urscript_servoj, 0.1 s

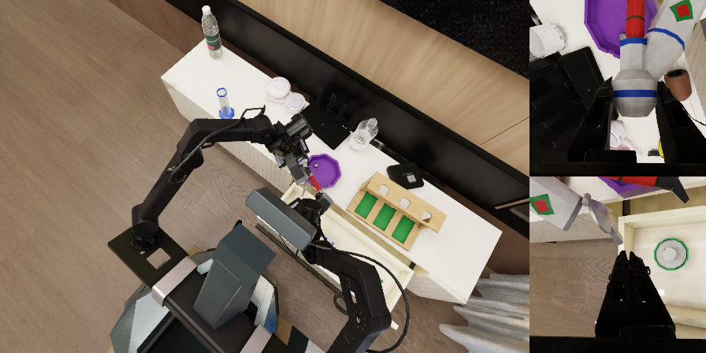R joints 52 107 -59 -24 -30 38, 368 -16 274, 65 33 -68, -1 -90 -44, 0. L joints -35 111 -114 41 9 95, 458 83 330, 36 -32 -88, -77 43 -48, 34. Camera 120 -45 1140, 25 21 -94, 64 -77 0
servoj([0.9101, 1.8650, -1.0289, -0.4168, -0.5201, 0.6605]) # right
rq_move(255) # right
servoj([-0.6088, 1.9290, -1.9933, 0.7071, 0.1610, 1.6667]) # left
rq_move(166) # left

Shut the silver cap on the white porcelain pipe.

servoj([0.9283, 1.8887, -1.0425, -0.3950, -0.5548, 0.5510]) # right
servoj([-0.5994, 1.9480, -2.0508, 0.7886, 0.1063, 1.7036]) # left
rq_move(255) # left
